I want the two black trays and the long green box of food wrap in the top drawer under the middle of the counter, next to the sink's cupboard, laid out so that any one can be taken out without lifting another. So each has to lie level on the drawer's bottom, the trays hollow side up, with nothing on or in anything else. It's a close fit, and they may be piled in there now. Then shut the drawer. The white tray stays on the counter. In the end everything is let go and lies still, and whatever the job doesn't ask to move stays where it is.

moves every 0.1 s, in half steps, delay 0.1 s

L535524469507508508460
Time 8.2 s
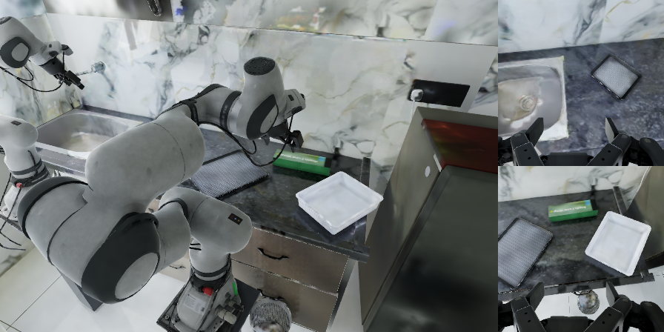C538 R526634441522588543588501453089e444586314 L299632567523587543588500453089e246584424

L573546438514518514460
L604566409522526519460
L622572393527528520460
L624574388531528518464
L622574389530528516473
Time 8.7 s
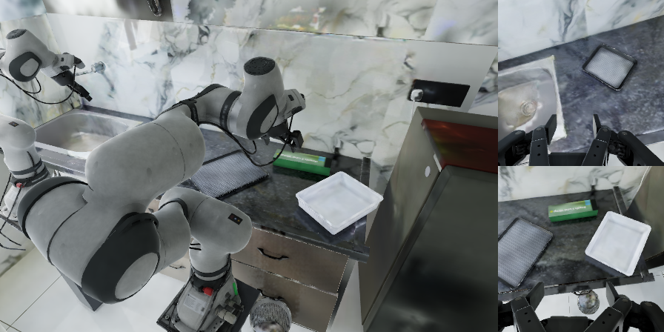C538 R526634441522588543588501453089e444586314 L315643553518586548578517440047e243592419

L620574394530528516483
L612574401532526518492e585692382
L606576408536528522500e552668407
L605584404539530528500e518632442
L605592395537532531500e486588473
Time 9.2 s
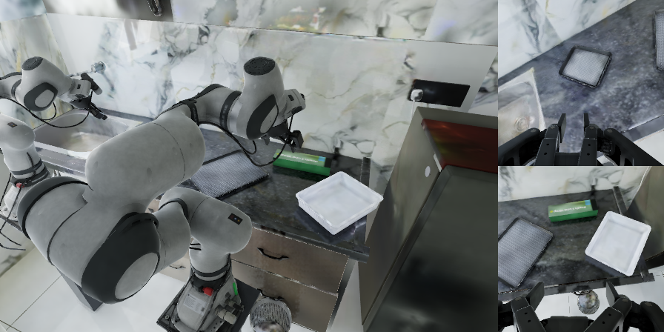C538 R526634441522588543588501453089e444586314 L336655536519581555567531432029e245607409

L608592386534534528500
L607590384530534523500
L607594382527532520500
L600606380523532521500
L595614380521532522500
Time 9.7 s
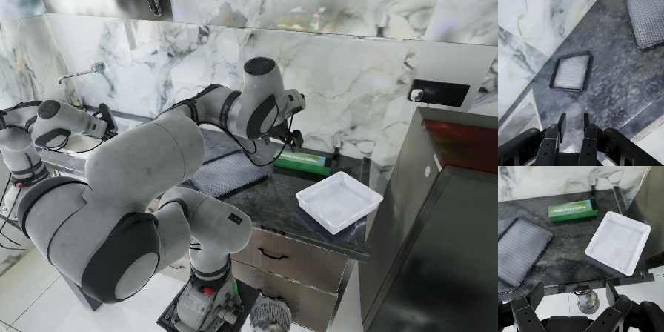C538 R526634441522588543588501453089e444586314 L355673514517570570541560431029e243620405

L588620378522532524500
L583624380522532524500
L576626385524532523500
L571628389526532522500
L567626391528530523500
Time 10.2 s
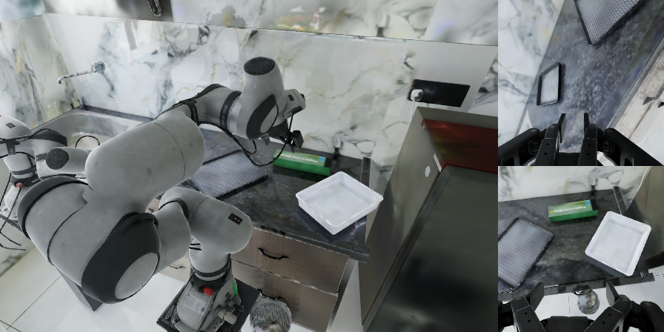C538 R526634441522588543588501453089e444586314 L368696491522563575513574434029e245626404

L566624393530530523500
L568624399532532522500
L568628403533534524500e552584484
L564640420529526519500e565584486
L562650433522520513500
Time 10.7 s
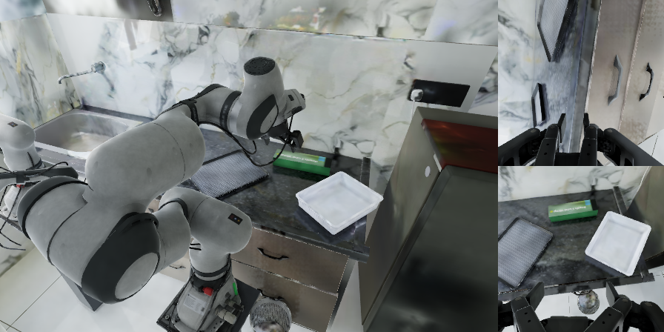C538 R526634441522588543588501453089e444586314 L377720470528554579487584447029e251637401

L559658464515510505500
L557662493509506501500e601586495
L554630529507502497500e600566498
L551598549
L538556539
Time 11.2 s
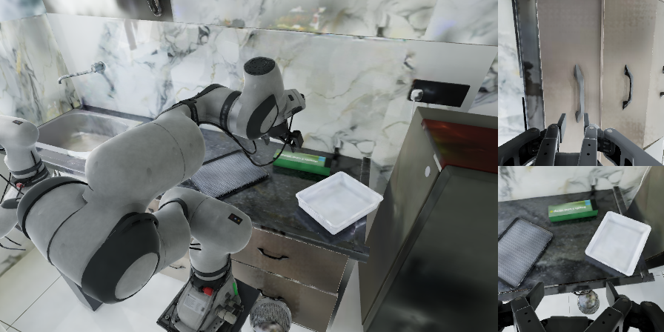C538 R526634441522588543588501453089e444586314 L383746469529550581481587454029e263648400

L527528520
L515514501
L509510490
L507508491
L505506496
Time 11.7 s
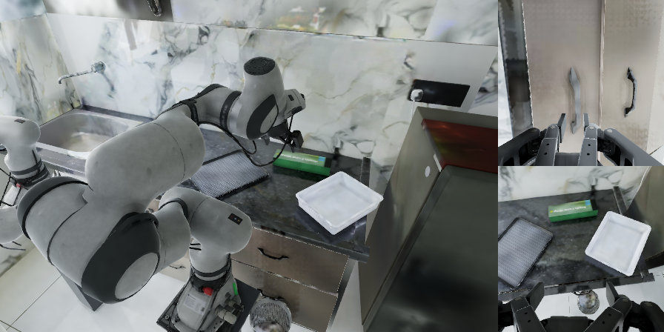C538 R526634441522588543588501453089e444586314 L386749471529550581482586453029e269651400

L504504500
L503502503
L503500503
hold
hold
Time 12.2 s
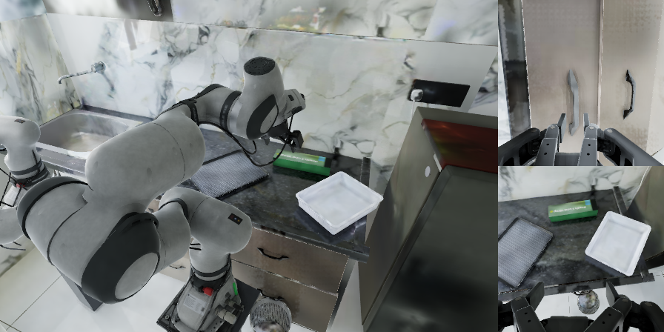C538 R526634441522588543588501453089e444586314 L387749471530550581482587454029e269652400

hold
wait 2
R478514515497492499460 L506508515
R456530530493486498460 L511516528
R437544541490480497460 L514524542
R448536537493484498460 L512522536e548490501
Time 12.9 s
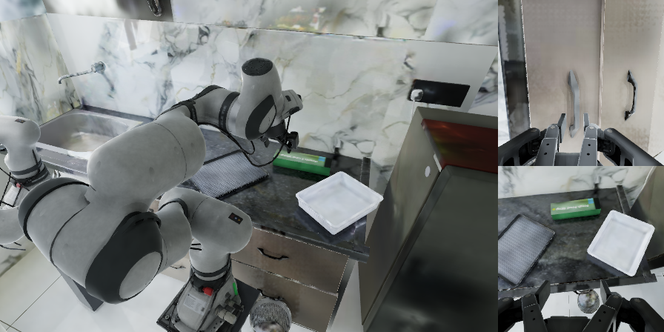C538 R522637443520589541590499457064e446585313 L388750474531549581483587454029e271652401

R447536542493484498465 L514524535e555488503
R444538545493484498476 L514526535
R436542550491480499486 L511530534
R449534541494486500500 L505522524494498502500
R446536544494484500500 L502514512e535478502
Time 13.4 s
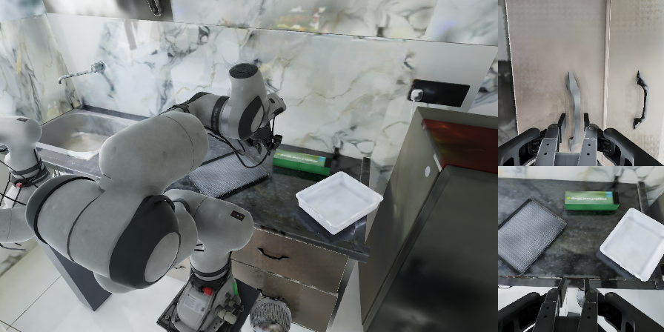C538 R511644450517591538595495469030e452581315 L391755482531549582483587454029e279654402

R443538547493484498500 L499506503e528472500
R435544553493480498500 L496502495
R448536543494486500500 L493502492494498502500
R446538544494486500500 L490500491494496502470
R443540546494484500500 L491500493496496501471
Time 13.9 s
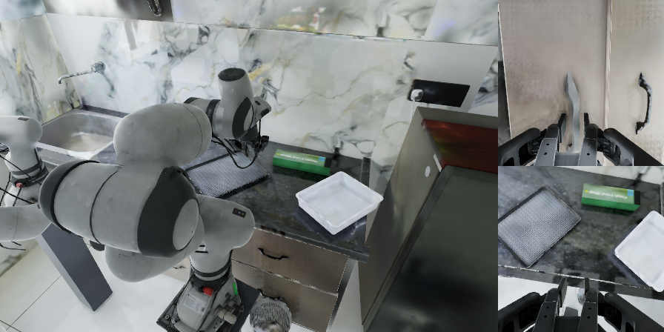C538 R501651456514593534598493480030e458575320 L392756482532549581483587454026e282652402

R433542554491480499500 L490498497497498503474e521466498
R446532544494486500500 L491498504499498503483e522468500
R445534547492486501500 L491500504499498503488
R443534552492484501500 L491500504499498503488
R434538557491480499500 L491500504501500502488
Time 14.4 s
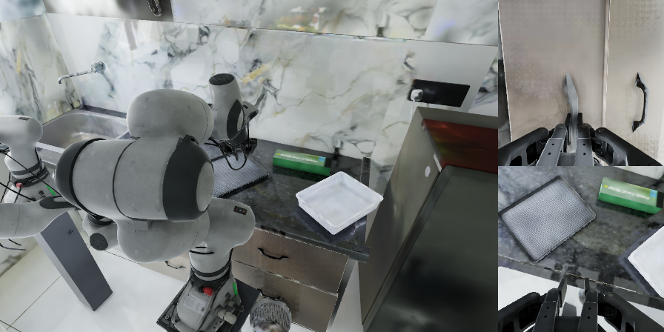C538 R492658462512594531599491491030e462569327 L392755481531550581482587453012e285649402

R447528551494486500500 L493500503
R445532551492484501500 L493500503e508484499
R442534555492484501500 L493500503e511482500
R431538561489480500500 L493500503
R445530551492484501500 L491500504
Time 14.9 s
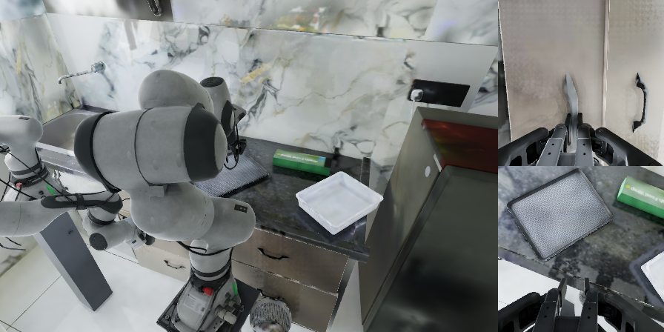C538 R480666469510596527599489504030e466563340 L392755481532550581482587454012e286647402

R442534555492484501500 L488500490
R439536558492482501500 L483500479
R429540561489480500500 L478500466
R445532551492484501500 L479500467e488478496
R444534554492482501500 L470500445e476476494
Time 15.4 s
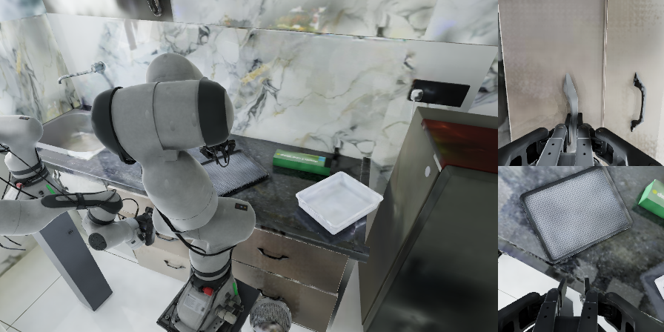C538 R469673476508597522598489516030e467558354 L391755480532550580482586453012e286644402

R441538557491480499500 L463500426
R431542561489476500500 L457500410
R445534553491480499500 L462500423
R447536557493480498500 L460500419
R446538559492478497500 L460500417
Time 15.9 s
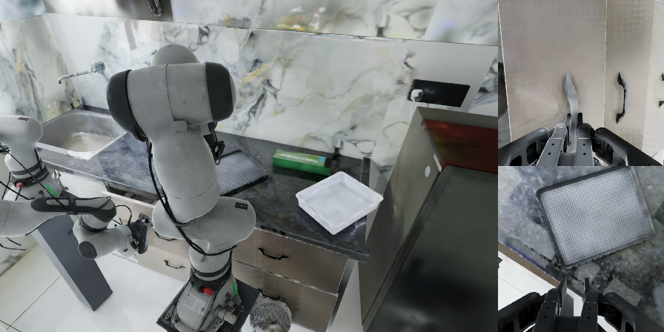C538 R460679482506598517596490525030e468557368 L387755469532551580482586452012e282641401

R436542563490474497500 L458500413
R447534552493480498500 L465500432504496500490
R446536555491480499500 L464500428
R445540558490478497500 L462500423504496500490
R436542561490474497500 L459500415504496500490
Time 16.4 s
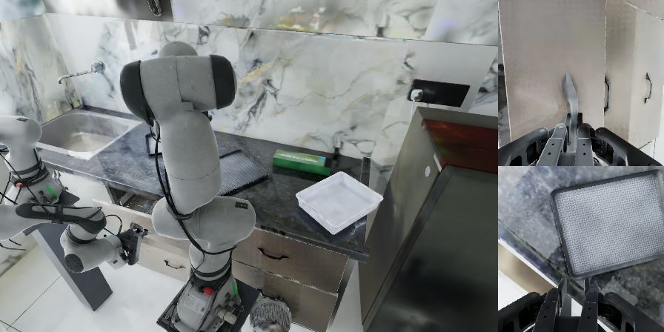C538 R450686489505599512593491536030e467558382 L382755456532551580481586452012e276638400

R448534550490480497500 L465500430504496500490
R448540550489478498500 L462500423
R450546549488476496500 L460500419
R444552554485472495500 L457500410504496500490
R452570548488478496500 L453500400
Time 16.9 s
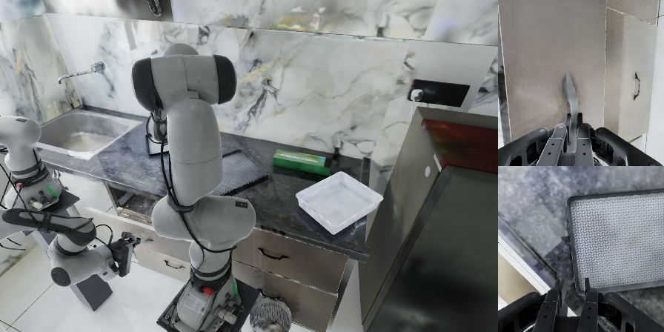C538 R440694496505600508587492548030e467562397 L378755444532551580481586452012e272637399

R464584541490486497500 L451500395
R479594534495492498500 L450500393
R492584529 L452500396
R497568527 L455500406
R501550525 L460500419
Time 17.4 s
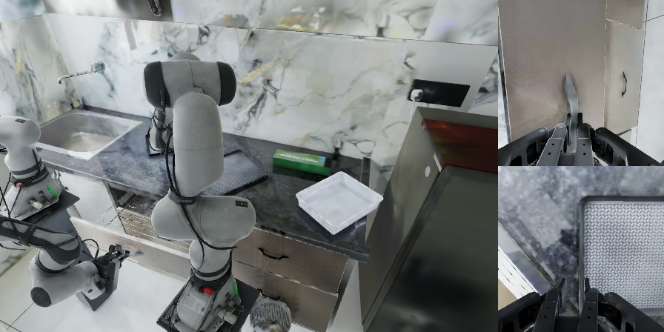C538 R434711500505600502583494556030e466569413 L371755425532552580481586452012e269636399

R502534523 L465500432
R502522521 L471500447506496500490
R501512519 L475500456506498500490
R501504519 L477500464506498498490
R501498519 L480500469506498498490
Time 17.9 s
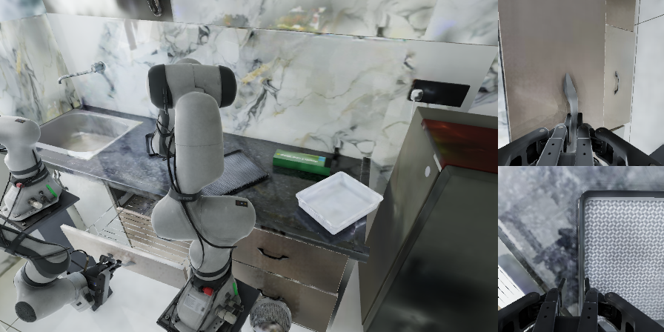C538 R434716500505600502583494556030e466572417 L367755416531552579481585451012e268637399

R501496519 L480500471506498498490e502512499
R502496516 L480500471506498498490e504512500
R502498516 L480500471506498500490
R502500512 L480500471506496500490
R501500508 L483500477506496500490
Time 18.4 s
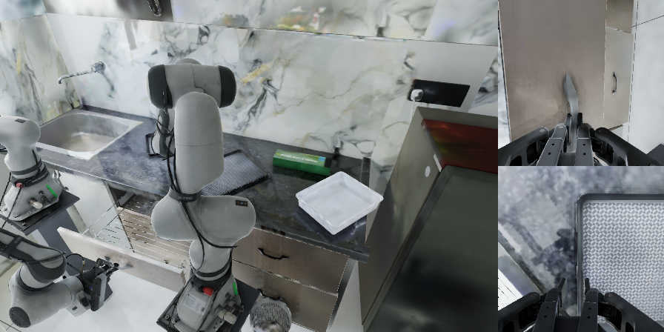C538 R434715502506600504583493555030e465572417 L366755413532552579481586452012e268637399

R500500504 L485500482506496500490
L487500488506496500490
L488500492506496500490
L489500494506496500490
L490500495506496500490
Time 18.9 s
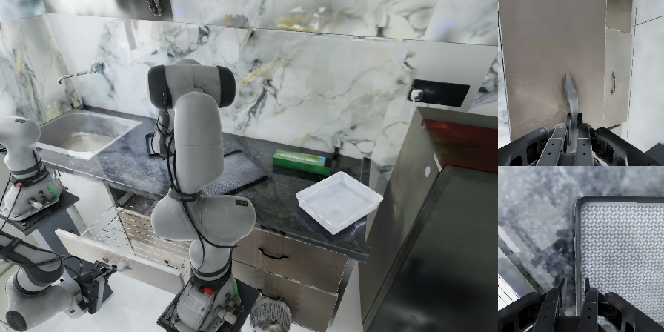C538 R434715503506600504583493555030e465572418 L365755411531552580482586452012e268637399

L491500499
L491500499
L492500501
L492500501
R504516500500496500500 L492500501504498500520
R509534501 L492500501504498500520
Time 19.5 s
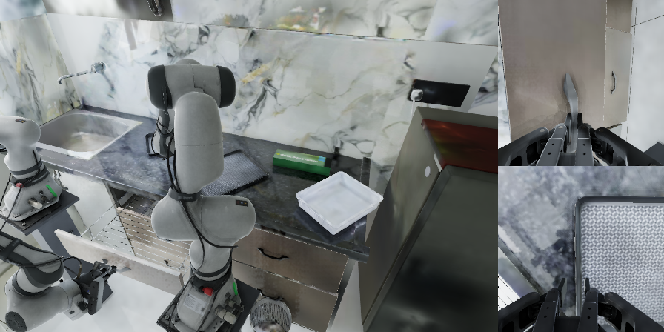C538 R434716503506600504583493555030e465573419 L365755411531552580482586452012e269637399

R509550501 L492500501504498500519
R507562502 L501500497504500499510
R504556500 L499484475
R501546502 L493468453
R498528505 L492468452
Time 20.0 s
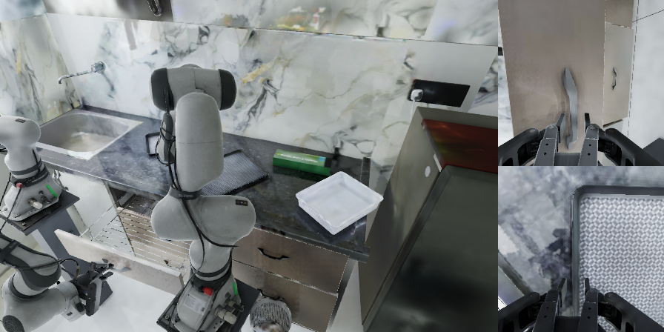C538 R436724502506600504582493557030e465576422 L362755409529550581481586453032e268636399

R498514507 L491444459491502499500
R498508507 L489424472484502502500
R500504506 L487414483481502505500
R500504504 L482402498474502510500
L479402506469504514500
